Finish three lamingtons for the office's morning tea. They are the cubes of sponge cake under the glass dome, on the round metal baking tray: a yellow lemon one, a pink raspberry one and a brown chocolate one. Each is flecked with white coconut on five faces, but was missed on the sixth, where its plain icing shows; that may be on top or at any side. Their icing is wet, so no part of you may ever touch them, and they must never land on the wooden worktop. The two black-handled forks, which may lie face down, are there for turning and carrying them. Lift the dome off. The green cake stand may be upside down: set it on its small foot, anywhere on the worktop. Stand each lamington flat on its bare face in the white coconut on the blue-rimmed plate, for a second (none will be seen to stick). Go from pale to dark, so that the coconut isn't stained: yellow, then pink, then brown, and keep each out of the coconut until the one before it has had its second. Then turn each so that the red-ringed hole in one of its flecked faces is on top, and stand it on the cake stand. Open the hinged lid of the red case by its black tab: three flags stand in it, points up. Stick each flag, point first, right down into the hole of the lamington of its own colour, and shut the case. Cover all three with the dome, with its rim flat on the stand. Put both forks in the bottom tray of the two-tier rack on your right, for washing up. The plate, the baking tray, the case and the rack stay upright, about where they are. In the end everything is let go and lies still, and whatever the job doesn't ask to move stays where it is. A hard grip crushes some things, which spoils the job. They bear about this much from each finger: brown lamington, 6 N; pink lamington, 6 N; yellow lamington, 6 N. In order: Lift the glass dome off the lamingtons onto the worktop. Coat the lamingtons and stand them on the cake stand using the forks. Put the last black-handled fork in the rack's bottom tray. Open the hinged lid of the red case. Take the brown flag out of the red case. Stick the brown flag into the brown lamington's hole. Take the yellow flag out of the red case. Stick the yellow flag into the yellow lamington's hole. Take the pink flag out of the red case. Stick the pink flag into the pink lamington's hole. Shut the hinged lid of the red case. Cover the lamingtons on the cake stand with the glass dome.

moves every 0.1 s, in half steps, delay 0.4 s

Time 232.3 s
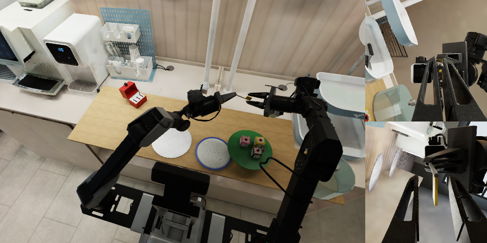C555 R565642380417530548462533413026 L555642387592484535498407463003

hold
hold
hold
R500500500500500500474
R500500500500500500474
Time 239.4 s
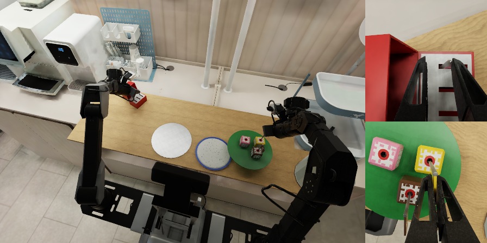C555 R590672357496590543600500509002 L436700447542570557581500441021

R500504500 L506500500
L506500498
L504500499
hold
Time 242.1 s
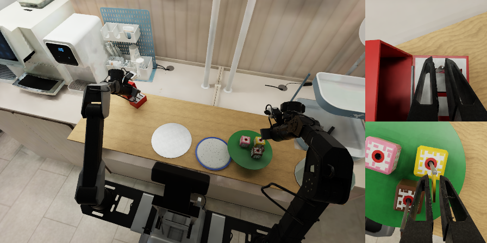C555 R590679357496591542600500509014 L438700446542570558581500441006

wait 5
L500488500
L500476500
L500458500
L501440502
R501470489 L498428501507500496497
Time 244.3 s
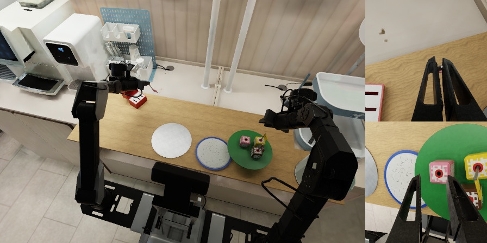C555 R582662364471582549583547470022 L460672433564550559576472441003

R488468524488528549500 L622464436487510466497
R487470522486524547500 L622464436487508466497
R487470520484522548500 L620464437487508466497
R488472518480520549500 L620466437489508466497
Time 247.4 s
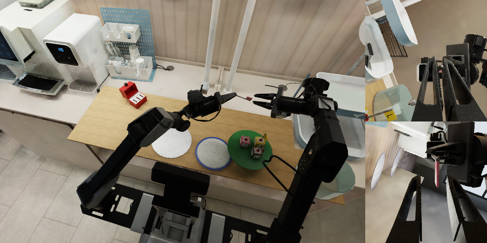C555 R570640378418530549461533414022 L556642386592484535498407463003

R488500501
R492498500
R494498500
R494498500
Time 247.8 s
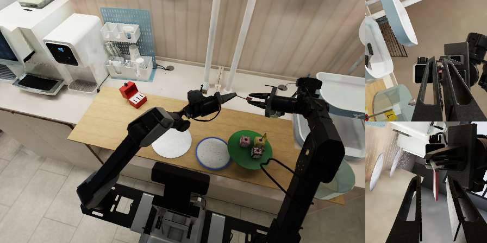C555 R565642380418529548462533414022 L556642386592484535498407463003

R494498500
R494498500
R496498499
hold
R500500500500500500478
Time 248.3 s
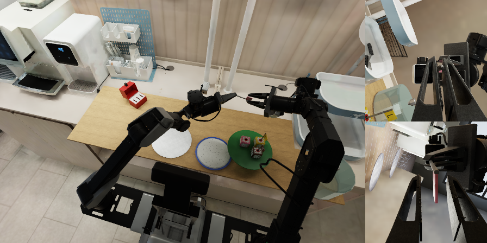C555 R565642380418530548462533414022 L556642386592484535498407463003

R500500500500500500478
R500500500500500500491
hold
hold
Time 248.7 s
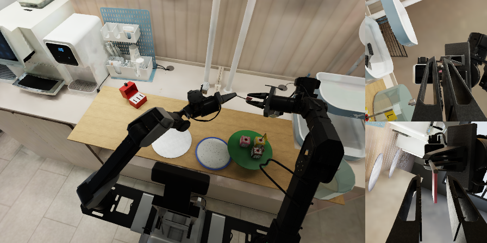C555 R564641380418530548462534414015 L556642386592484535498407463003

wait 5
L500500500500500500527
L500500500500500500527
L500500500500500500519
hold
hold
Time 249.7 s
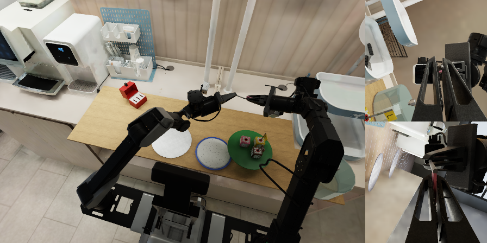C555 R564641380418530548462534414002 L555642386592484535498407463007

hold
hold
hold
hold
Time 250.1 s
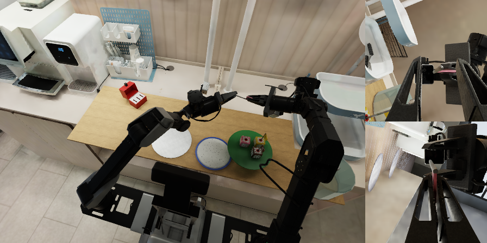C555 R564641380418530548462534414002 L555642386592484535498407463029

L468506488
L436512476
R498506499513498480499 L404526505502494514500
R495512497526494460499 L383532550505486526500
R490512494529490453499 L371528574508480529500
R490510492529490453499 L370526572508482529500
R493514489526488452499 L375526567508484529500
R494516485526484450499 L374526569508482531500
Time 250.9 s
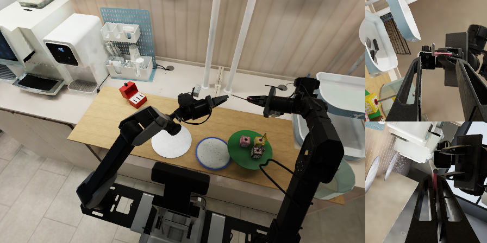C555 R565643380420535549466543416002 L544645385593487535502408461029

R496520485522482451499 L374524569506482531500
R498520484521480453499 L373520567506482529500
R499520482518478452499 L371520568508482529500
R501520479518478452499 L373522567508482529500
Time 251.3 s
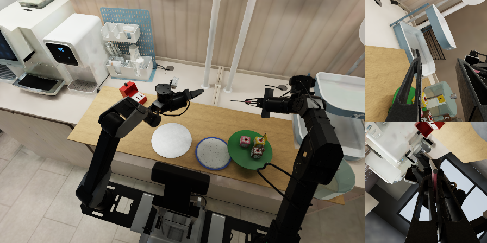C555 R564646378432551552493567426002 L519651399589503546526414455029

R502520477516476452499 L373522567507482527500
R504522476514474453499 L375520569509484527500
R506524476510472454499 L375520569510484528500
R505524474510470452499 L375526569508482529500
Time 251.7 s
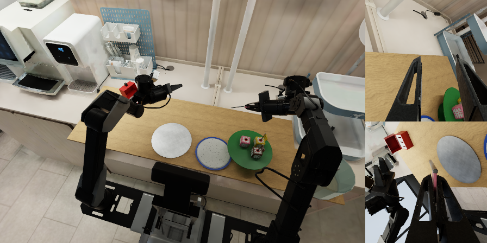C555 R565651375445565552529574439002 L495656412580519556550426455029

R507522473508468452499 L377534566507482527500
R507520471507466455499 L377536568507482527500
R511522472505466455499 L375544569507482527500
R513524470503466456499 L377546566507482527500
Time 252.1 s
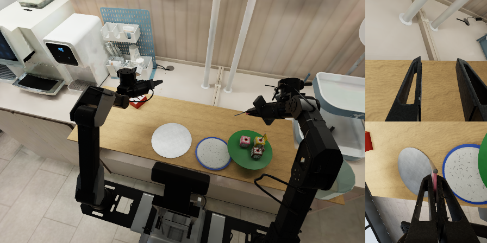C555 R566655371458575551560565453002 L474660424570529565566440456029

R513522470501466456499 L379552566507482527500
R512522468500464454499 L381554565507484527500
R512522468498462455499 L400550554506486521500
R515522469497462457499 L420544540504488515500
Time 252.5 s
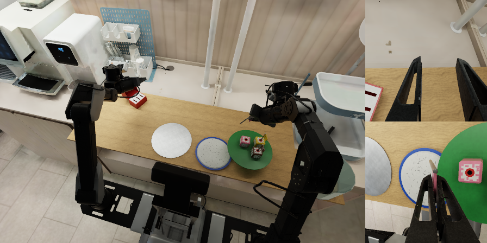C555 R570660366476585547590538478002 L448668439554538575583460461029

R507528481498478476499 L445532527503492512500
R500538492498494494499 L458524522503494510500
R498538499 L473516515502496508500
R499532498 L480512510
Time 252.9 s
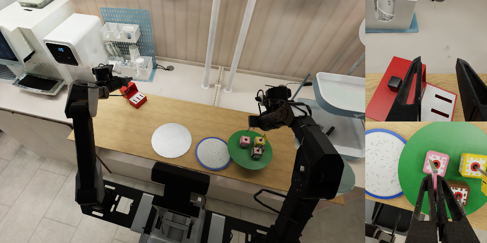C555 R573664359493590543600507504002 L427678450539541582592477468029

R500516500 L487506506
R499506498 L492502502
hold
hold
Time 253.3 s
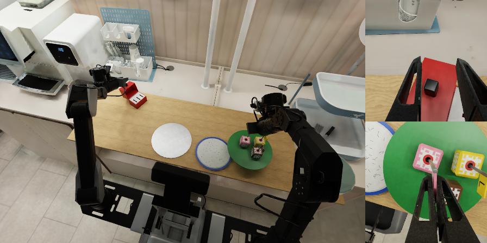C555 R574670358496591542600500509002 L421682454534542584594483470029

hold
hold
R498504501 L500506500
R496508499 L502510499
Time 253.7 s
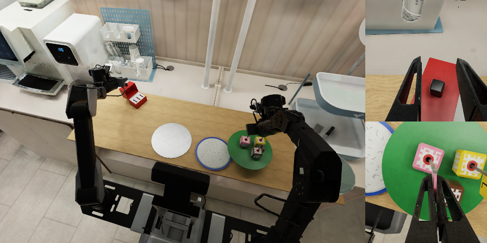C555 R574671358496591541600500509002 L420682454534542584594483471029

R496512499 L504516499
R498512499 L504518499
R499510498 L503520497
R499510498 L505520497
R500510500 L505518497
R500510500 L506518498
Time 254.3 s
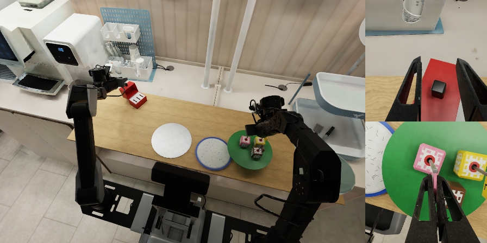C555 R574673358496591542600500510002 L419683455534541585594484470029

R500512500 L505520497
R500514500 L505520497
R500516500 L507520496
R500516500 L509518495
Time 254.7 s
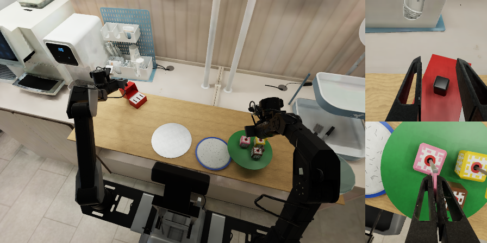C555 R573675358496591542600500510002 L419685455533541585594484471029

R500516500 L507514496
R500516500 L506510498
R500512500 L504504499
R499506498 L504504499
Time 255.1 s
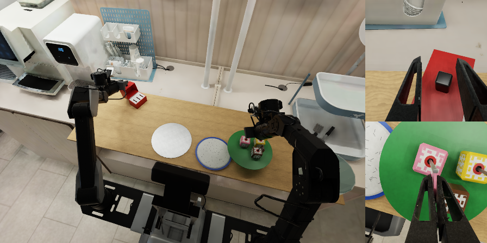C555 R573677358496591542600500510002 L420688454533541585594484471029

L504502499
L504502499
L504502499
hold
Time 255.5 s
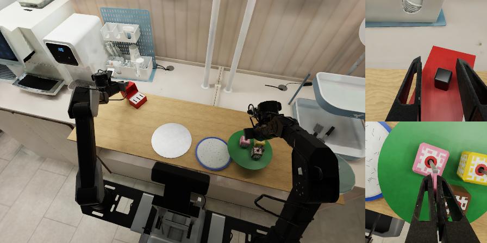C555 R573678358496591542600500510002 L420689454533542585594484471029

hold
hold
hold
R500500500500500500540 L509502495501502502500
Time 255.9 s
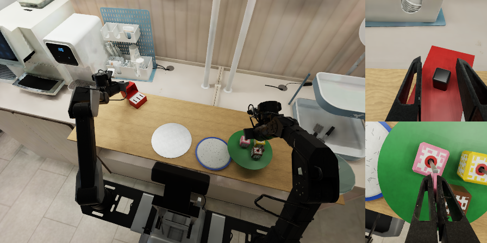C555 R573679358496591542600500510002 L420689454533542584594484471029

R500500500500500500540 L519504493501504504500
R500502500500500500540 L522500490503506512500
R500500500500500500523 L518492489507510519500
R500468494500500500509 L517486487508512523500
R501434487 L519486485509514527500
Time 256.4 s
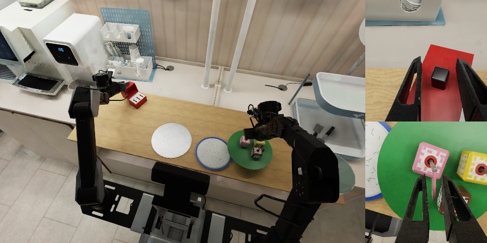C555 R573679358496591542600500510022 L421690453533542584594484471029

R501410489 L522488482510516528500
R500404494 L523490479510516530500
R537448482512514497500 L525492479511518532500
R572490466519526493500 L527496476511520534500
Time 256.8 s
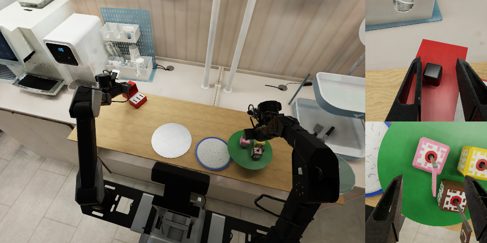C555 R574677356496592540600500510054 L425690451533543584593499464029

R594518448517532493500 L527498476511520534500
R595522446517534495500 L526502474509520535500
R594522448517534495500 L525504477509520535500
R593520446517534493500 L525506477511520534500
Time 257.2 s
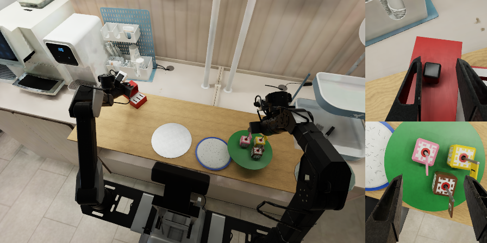C555 R577663354499589546600498505054 L429688447533545583586523454029

R596520447517534493500 L523508477511520534500
R594520448517534493500 L521510478509520535500
R594520448519534493500 L520512480509518533500
R591520447519534493500 L520512480510516528500
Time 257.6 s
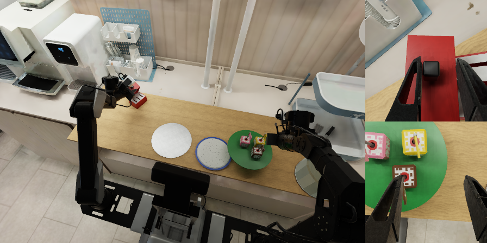C555 R595667345514582555598494483054 L433689443533546582569548446029

R593520446517534493500 L520516480507516527500
R593522446517534495500 L520518480507518527500
R591520447517532495500 L516518483507518527500
R587520448517532493500 L514522484507516527500
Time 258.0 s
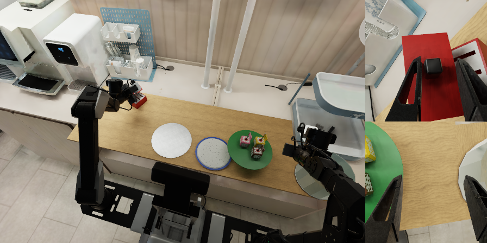C555 R611670337529575560593493464054 L437691439532548581550565442029

R574516458515526494500 L513522486507514525500
R561518465512522497500 L513526488507516525500
R546518471508516498500 L510526489506514521500
R539514477506514498500 L506524492503512518500
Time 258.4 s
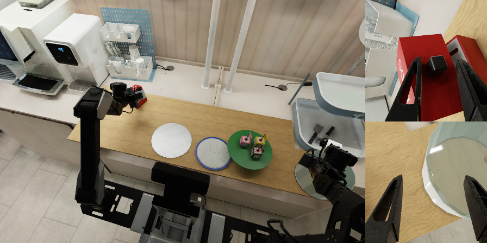C555 R631673326549564560580495440054 L441695435532550580526577442029

R530510482506510500500 L502520493502508516500
R525508485506510500500 L503516495504506514500
R519508487504508501500 L503514495503506510500
R514508490 L501512498500504506500
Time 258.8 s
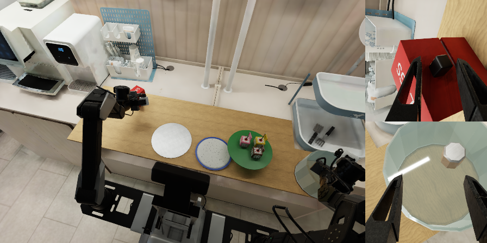C555 R642675320559557558571497430054 L443699433532551580507583444029

R509506494 L499506498
R505504497 L500504500
R503502497 L500504500
R503502497 L500504500
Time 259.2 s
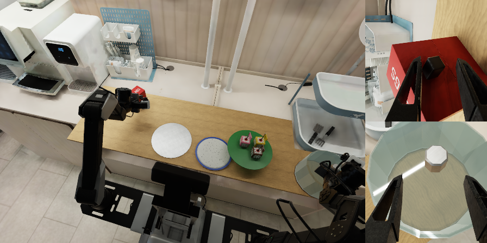C555 R646676318562554556567500426054 L444701433532552579497584446029

L500506500
L499506498
L499506498
L499506498
L499506498
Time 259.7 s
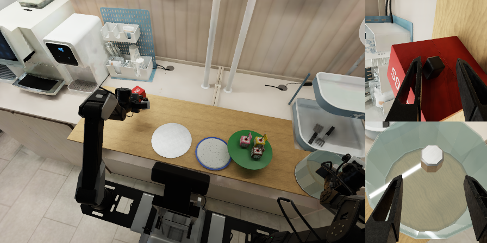C555 R647677318562554556567500426054 L444701433531552580497584446029

hold
hold
R516514514 L503494481500502500500
R532528529500502500500 L507488463500504500500
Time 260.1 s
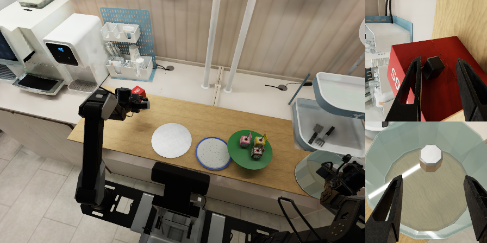C555 R647677317562555556567500426054 L444702433531552579496584446030

R535534530 L503468443
R530528527 L497450435
R524516520 L493442444
R518512514 L495442458506502498500
R510504506 L496452470506502498500
R505500503 L496462478
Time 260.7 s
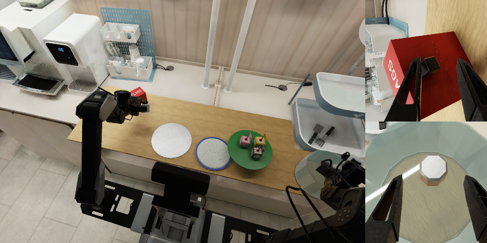C555 R652682322562555556567500426054 L444700425532554578495583444030

L498472486
L499476490
L501480496
L500482500
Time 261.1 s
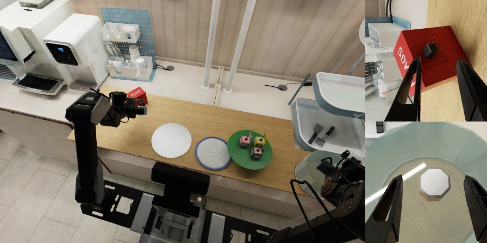C555 R655684324562555556567500425054 L443693416532554578495583445030

L501486502
L502486501
L502484501
L501484502
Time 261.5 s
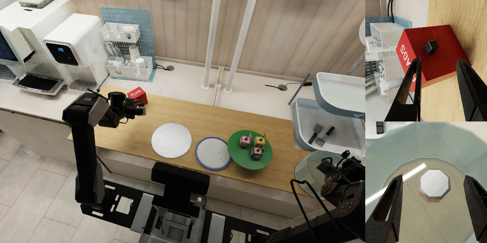C555 R655684324562555556567500425054 L443691414533554578495583445030

L501488502
L501494502
hold
hold
R500500500500500500460
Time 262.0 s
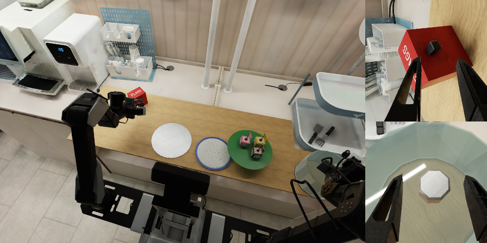C555 R655684324562555556567500425054 L443690414533553578495583445030

R500500500500500500460
R500500500500500500460
R500500500500500500475
R500500500500500500475
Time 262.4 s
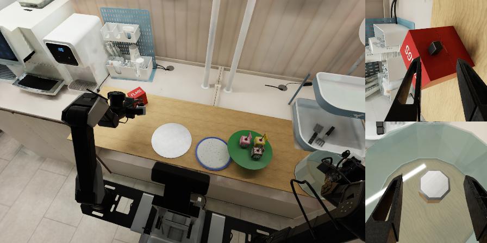C555 R655684324562555556567500425048 L443690414533553578495584446030

R500500500500500500475
hold
hold
hold
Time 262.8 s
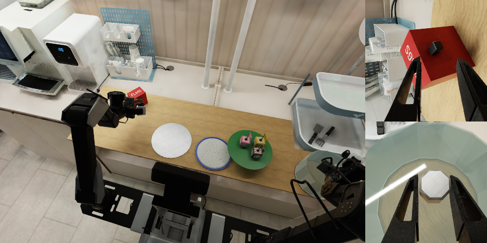C555 R655684325562555556567500426026 L443690414533553578495584446030

hold
R500486500
R500472500
R498442501
R496412501
R492376510508496492490
R485354523511492489490
R468352527511486489490
R452356531510482491490
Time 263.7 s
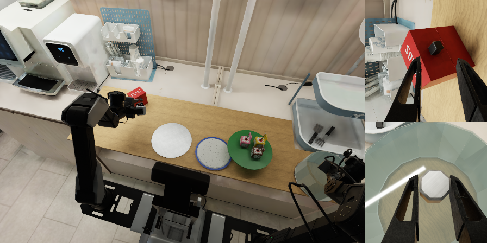C555 R654683323560559554567500425026 L443690414533553578495584446030

R437366536508478492490
R426372541510476491490
R409386547511470493490
R399396550511468493490
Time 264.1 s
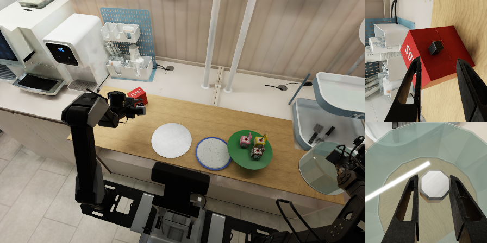C555 R649662326557560556570500429026 L443690414533553578495584446030

R387414551509464495490
R380426553509462495490
R376442554510460497490
R372452555512460497490
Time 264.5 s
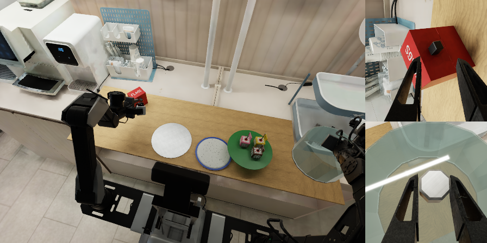C555 R634645333547559566582499442026 L443690414533553578495584446030

R376472554510462497490
R378486553508462498490
R393502547508466500490
R404512542508470500490
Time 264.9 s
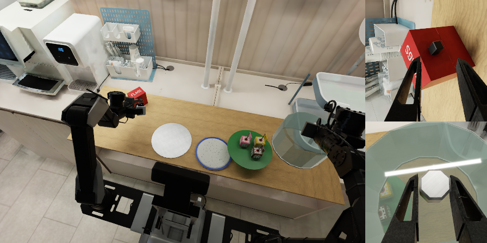C555 R611636343529558576593500464026 L443690414533553578495584446030

R431532529506480500490
R450546522506484500490
R472558512506492500490
R483564507506494500490
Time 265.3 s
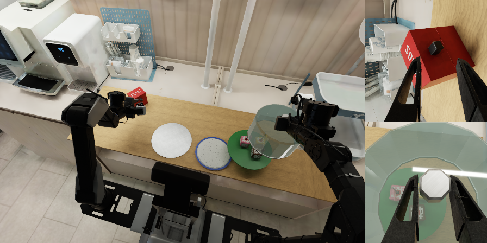C555 R589638353511558581599500487026 L443690414533553578495584446030

R491566505506496498490
R495564503506498500490
R495546503506498500490
R495530503506498500490
